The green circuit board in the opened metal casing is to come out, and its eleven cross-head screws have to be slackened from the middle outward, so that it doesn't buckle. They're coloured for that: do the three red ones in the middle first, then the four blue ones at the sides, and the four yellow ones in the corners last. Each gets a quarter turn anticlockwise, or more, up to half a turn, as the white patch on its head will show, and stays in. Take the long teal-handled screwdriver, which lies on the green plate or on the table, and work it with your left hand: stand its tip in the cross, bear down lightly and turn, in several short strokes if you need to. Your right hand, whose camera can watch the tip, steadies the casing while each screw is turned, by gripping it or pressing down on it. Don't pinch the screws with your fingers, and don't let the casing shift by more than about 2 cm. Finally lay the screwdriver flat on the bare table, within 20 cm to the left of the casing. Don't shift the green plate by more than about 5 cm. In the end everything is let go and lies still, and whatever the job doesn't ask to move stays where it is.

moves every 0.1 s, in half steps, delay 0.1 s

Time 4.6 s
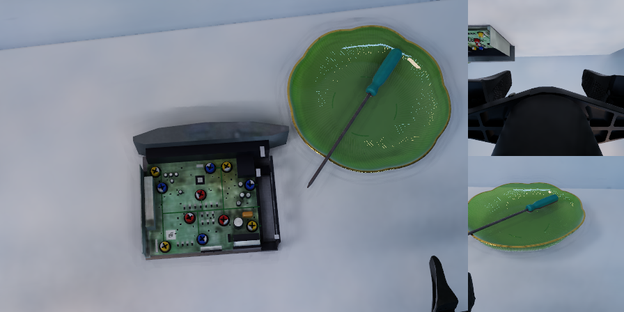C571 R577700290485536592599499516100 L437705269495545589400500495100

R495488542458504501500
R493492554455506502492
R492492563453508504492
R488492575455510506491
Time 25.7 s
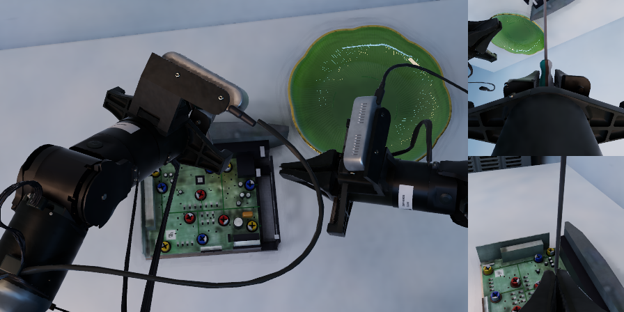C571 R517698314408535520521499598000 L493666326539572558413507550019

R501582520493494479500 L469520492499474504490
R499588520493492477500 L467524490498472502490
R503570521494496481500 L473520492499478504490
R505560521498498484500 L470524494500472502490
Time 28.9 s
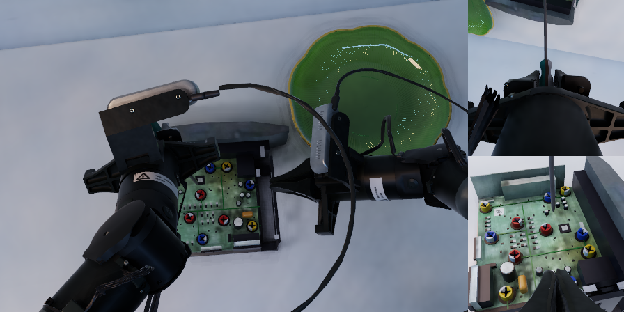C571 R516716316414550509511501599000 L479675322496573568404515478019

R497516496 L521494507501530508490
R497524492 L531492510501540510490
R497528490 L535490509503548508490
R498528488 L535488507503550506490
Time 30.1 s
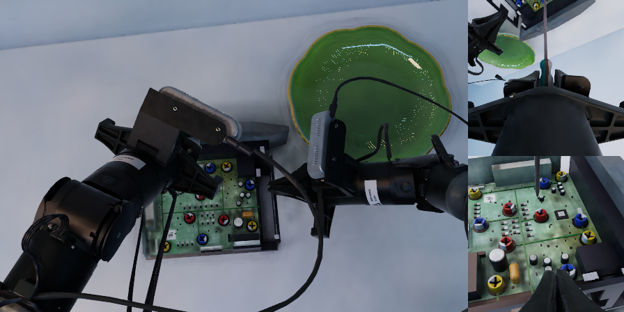C571 R515723317414549511513500599000 L490676322534575557415498553019

R500522486 L518486484506550499490
R502522486 L516488482506550501490
R502522484 L516488482506550501490
R502522484495498495500 L516488484506550501490
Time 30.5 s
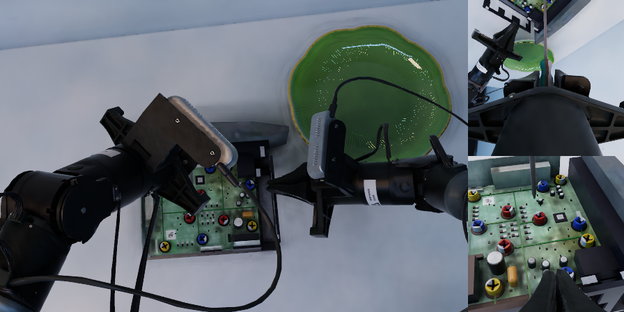C571 R515723317413548512513499599000 L491676319546575548431495573019

R504522484495498495500 L516490482506550501490
R504522484495498495500 L516492482506550501490
R504522484495498495500 L515496480506550501490
R504520486497498496500 L515498480508550501490
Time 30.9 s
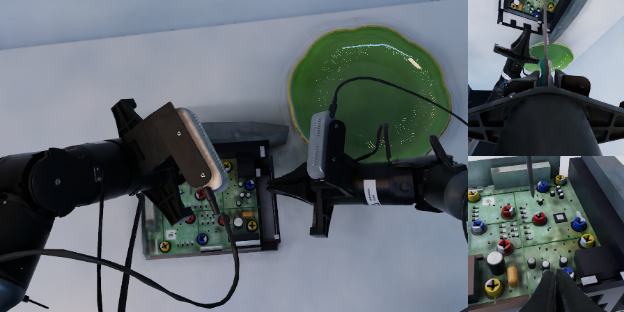C571 R515723317413548512513499599000 L493676315556576534458491590019

R504520486497498496500 L513500479506548499490
R504518488 L512500481506542499490
R503516490 L512498485504532499490
R501514492 L511498489504528499490
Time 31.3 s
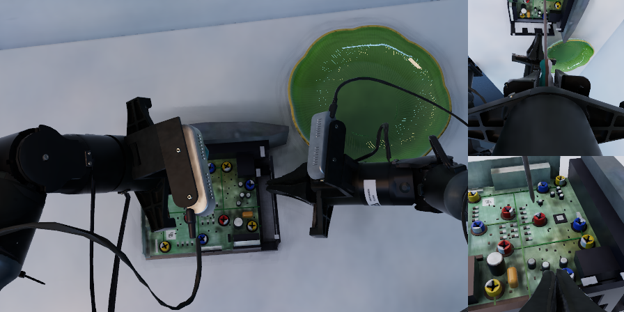C571 R515723317413547512513499599000 L494678312560576522480487597019

R503516492 L509500491502526498490
R503516492 L509500493501520496490
R503514492 L509498493501516496490
R503514492 L509496493501514496490
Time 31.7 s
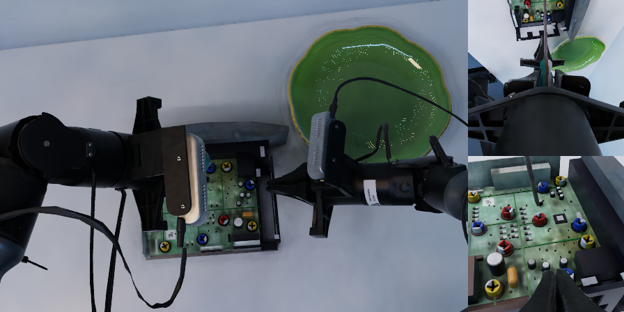C571 R515723317413547512513499599000 L494680310561577515495485599019

R503514492 L508492497499508496490
R503514492 L508490499499504494490
R501514492 L508490501499500494490
R501512492 L506490501499500494490
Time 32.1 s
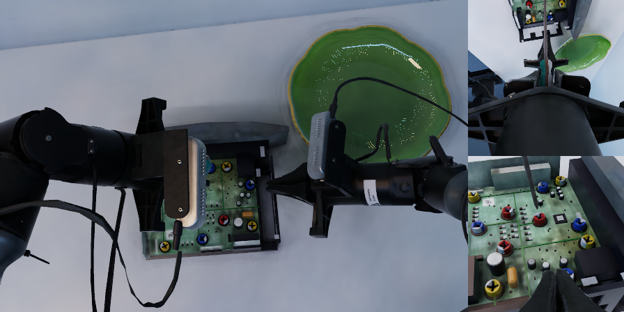C571 R515723317413547512513499599000 L494680310562578513499485599019

R501512490 L506490499499500494490
R501512490 L506492499
R501512490 L504494501
R501512490 L502496500
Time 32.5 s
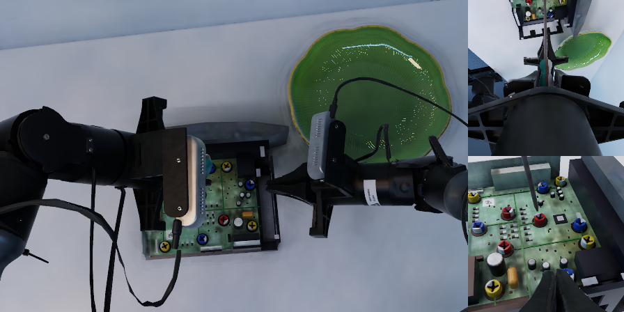C571 R515723317413547512513499599000 L495679310563576513498485599019

R501512490
R501512490
R501512490
R501512490
R501512492
R501512490 L502500500
R501512490
R501512490 L504502502
R501512490 L506504503
R501512490 L505508505498500500490
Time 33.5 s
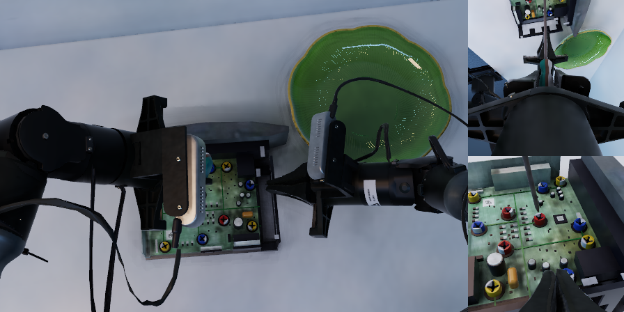C571 R515723317413547512513499599000 L495679310564576513498485599019

R501512492 L505510507
R501512490 L505510507498500502490
R501512490 L503510506
R501512490 L503508504
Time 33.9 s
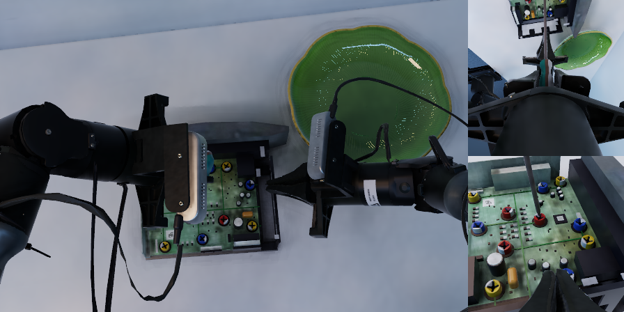C571 R515723317413547512513499599000 L495680311564576512498486599019

R501512490 L502506502
R501512490 L502506500
R501512490 L502506500
R501512490 L502506500
R501512492 L502506500
R501512492 L502506500
R501512490 L500504500
R501512490
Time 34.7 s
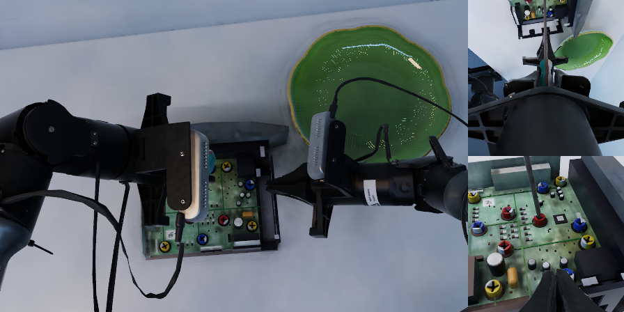C571 R515723317413547512513499599000 L496681311564576511499487599019

R501512490
R501512490
R501512490
R501512490
R501512490 L500506502498498500490
R501512490 L497512506496498499490
R501512490 L497514510494488499490
R501512490 L494516513492478497490
R501512490 L494514515493462495490
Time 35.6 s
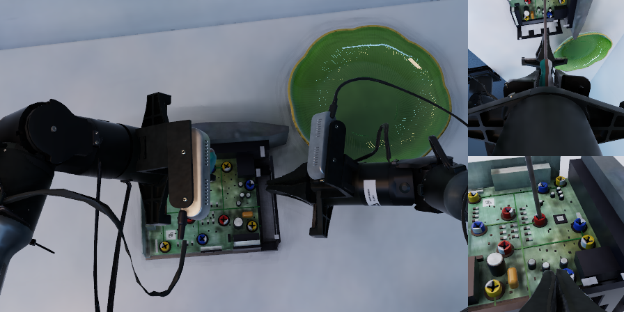C571 R515723317413547512513499599000 L496681312564576512496488599019

R501512490 L492516515493454493490
R501512490 L492516515493450493490
R501512490 L492516515493448493490
R501512490 L490516513495448493490
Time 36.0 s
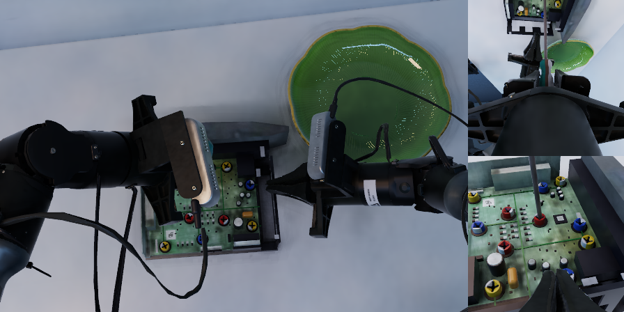C571 R515723317413547512513499599000 L495681315561574528468491594019

R501512490 L492516513495448493490
R501512490 L491516511495448495490
R501512490 L491516511495448495490
R501512490 L491516511495448495490
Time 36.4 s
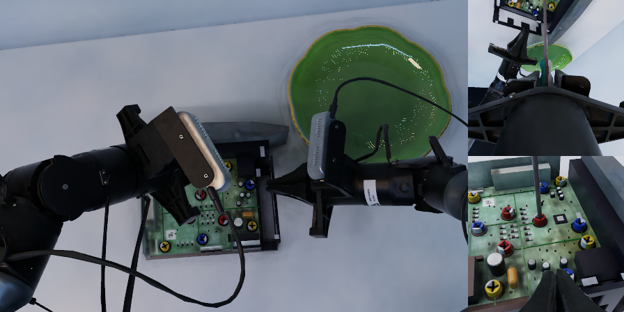C571 R515723317413547512513499599000 L494681318553573543442494581019

R501512490 L489516509495448495490
R501512490 L489516509495448495490
R501512490 L487516508495448493490
R501512490 L487518506495448493490
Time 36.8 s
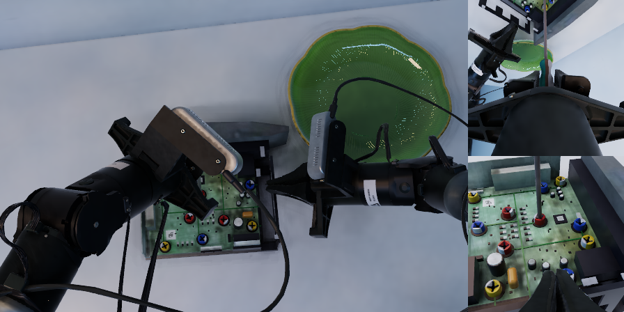C571 R515723317413547512513499599000 L492681320543572554424496565019

R501512490 L487518504495446493490
R501512490 L485518504493446493490
R501512490 L485518504493446493490
R501512490 L481518504493448493490
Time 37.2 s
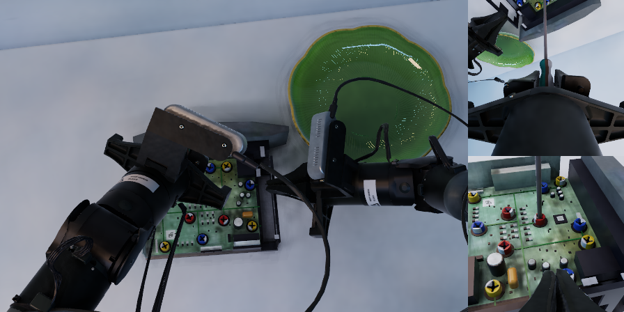C571 R515723317413547512513499599000 L490680321525572565407500536019

R501512490 L481518504493448493490
R501512490 L481518504493448495490
R501512490 L482520502491446495490
R501512490 L482520500491446493490
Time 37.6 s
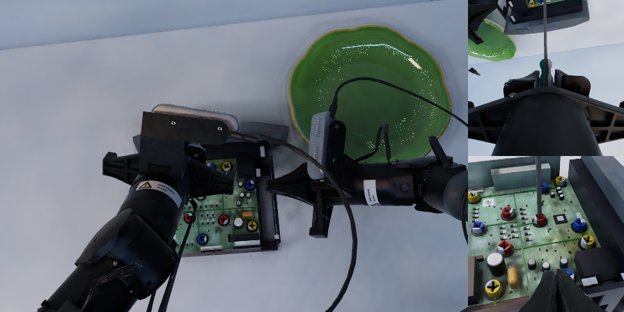C571 R515723317413547512513499599000 L487681322511572568401504512019

R501512490 L482520500493446493490
R501512490 L482520498493448493490
R501512490 L482518498493448493490
R501512490 L482520498491448493490
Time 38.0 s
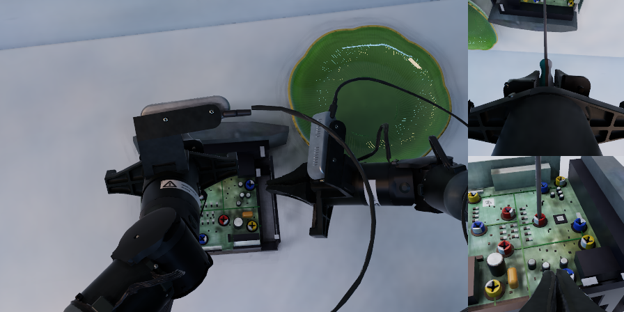C571 R515723317413547512513499599000 L484681322494573568402508483019

R501512490 L482520496491448493490
R501512490 L481520493491448491490
R501512490 L481520492493448491490
R501512490 L483516492493456491490
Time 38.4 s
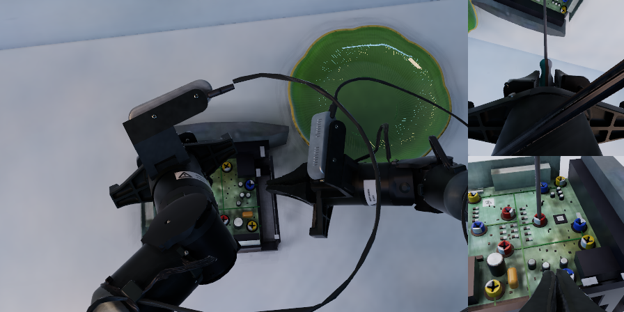C571 R515723317413547512513499599000 L480681321479576562411511456019

R501512490 L485510492495462493490
R501512490 L485498492499478494490
R501512490 L487488490501488494490
R501512490 L493482491504504497490
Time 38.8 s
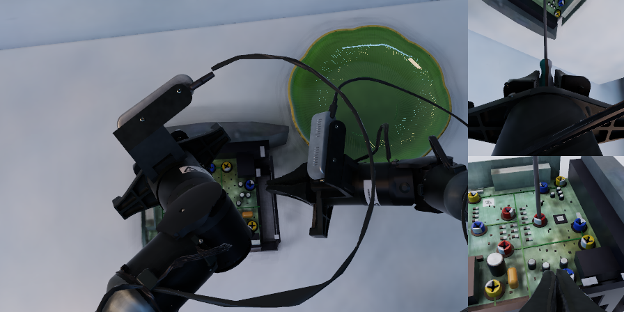C571 R515723317413547512513499599000 L478682320471577556421514440019

R501512492 L497476490508516499490
R501512490 L502472488512532504490
R501512490 L509472489513544506490
R501512492 L513470492517552510490
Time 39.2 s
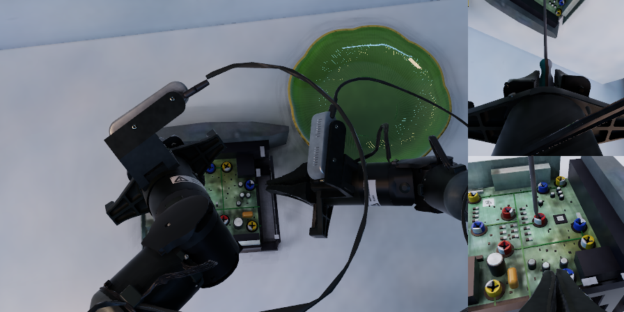C571 R515723317413547512513499599000 L478679318478575562416517449019

R501512490 L513468492519554510490
R501512490 L513470490519554512490
R501512492 L513474490517554512490
R501512490 L513480490514554514490
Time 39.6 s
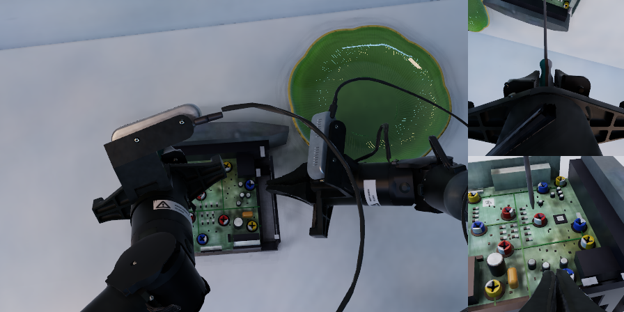C571 R515723317413547512513499599000 L480676316494570571404516476019

R501512490 L511486491514554514490
R501512492 L509488491512554514490
R501512490 L511490489510552513490
R501512490 L513490490508552513490
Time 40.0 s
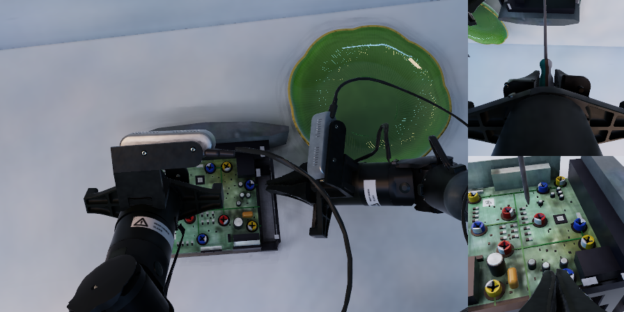C571 R515723317413547512513499599000 L483675314510566574401509505019

R501512490 L513490490508552513490
R501512490 L513488492506554513490
R501512492 L513488492507554511490
R501512490 L513486492507554511490
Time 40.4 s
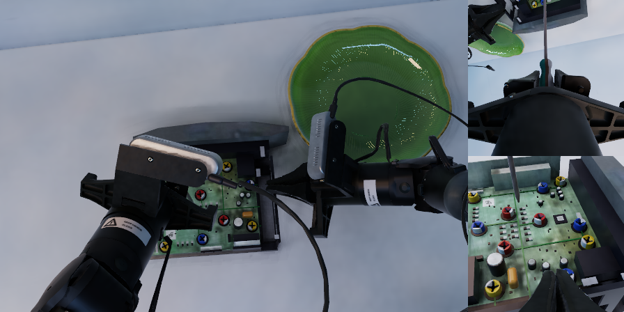C571 R515723317413547512513499599000 L485675313524567570405503530019

R501512490 L515486492507552511490
R501512490 L513484492507552509490
R501512490 L513482494507552509490
R501512490 L511482493507552509490
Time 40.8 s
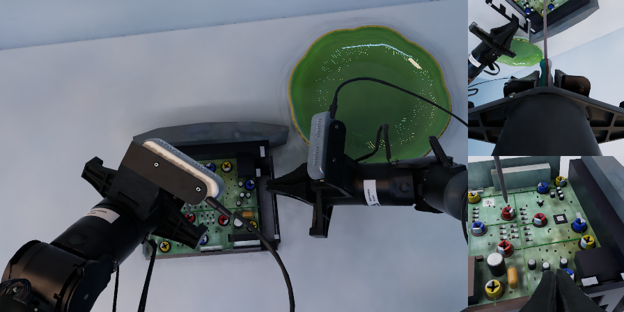C571 R515723317413547512513499599000 L487676311539570560417498556019

R501512492 L513486492505552509490
R501512490 L511490489505552509490
R501512490 L512492487505552509490
R501512490 L510492487505554509490
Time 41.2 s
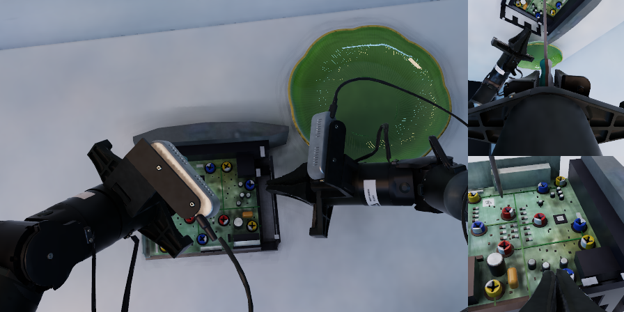C571 R515723317413547512513499599000 L489675308552572546440493580019

R501512490 L510494485505552507490
R501512490 L508498483507552507490
R501512490 L507502481507552507490
R501512490 L507502481507550505490
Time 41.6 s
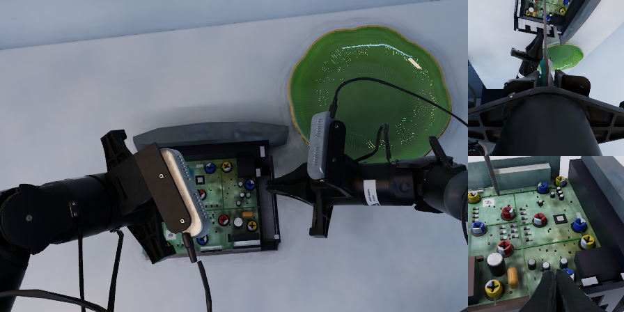C571 R515723317413547512513499599000 L491676305560574530465490593019

R501512490 L506502483508544503490
R501512490 L506500487508534501490
R501512490 L505502489506530501490
R501512492 L503504490506530501490
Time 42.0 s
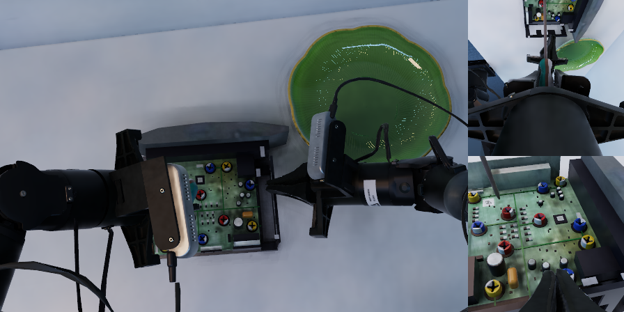C571 R515723317413547512513499599000 L491677302562575521484487598019

R501512490 L503502492504524501490
R501512490 L503500494504520501490
R501512492 L502498496504516499490
R501512490 L502498498502510498490
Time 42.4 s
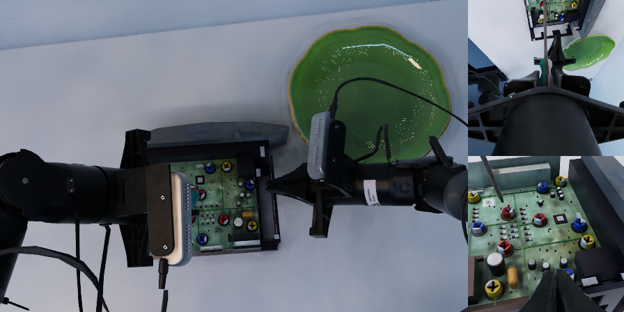C571 R515723317413547512513499599000 L491679301563576514497485599019

R501512490 L502496500502506498490
R501512492 L502494502
R501512492 L502492502
R501512490 L502492500
R501512490 L502494500
R501512492 L500494500
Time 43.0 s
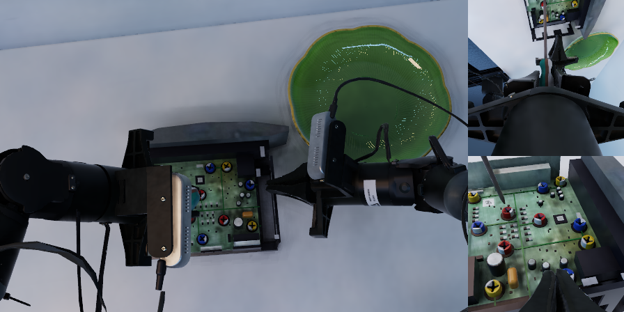C571 R515723317413547512513499599000 L491679301563576513499484599019

R501512490 L500496500
R501512490 L500496502
R501512492
R501512490
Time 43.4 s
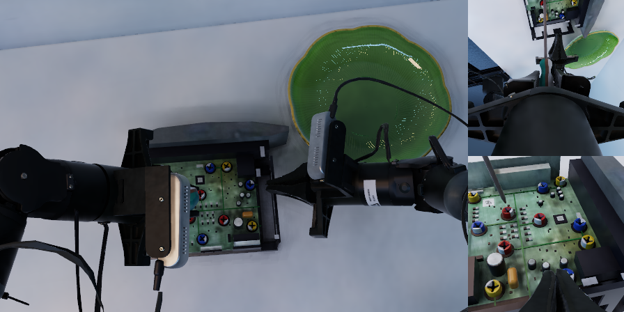C571 R515723317413547512513499599000 L491678301564576513500484599019

R501512490
R501512490
R501512490 L502500500
R501512492 L502500500
R501512490 L506502499
R501512490 L508502499500502500490
R501512490 L508504501
R501512490 L510504503498502500490
R501512490 L509508505
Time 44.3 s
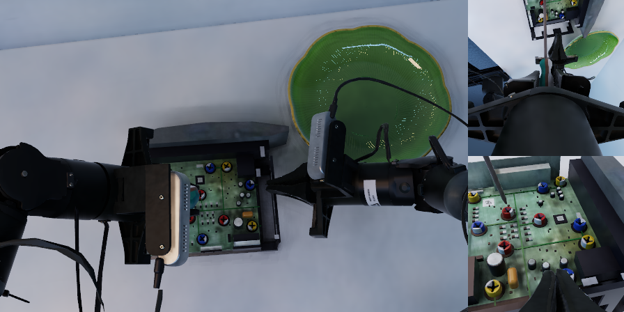C571 R515723317413547512513499599000 L492679301564576512499485599019

R501512490 L509510505496502499490
R501512490 L508510503
R501512492 L508510503
R501512490 L506508499
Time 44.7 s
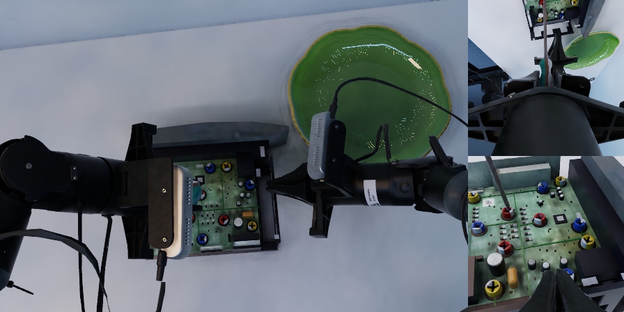C571 R515723317413547512513499599000 L492680303565576511499486599019

R501512490 L504506499
R501512492 L504504499
R501512490 L504502499
R501512490 L504502499
R501512490 L502502496
R501512492
R501512490
R501512490
R501512490
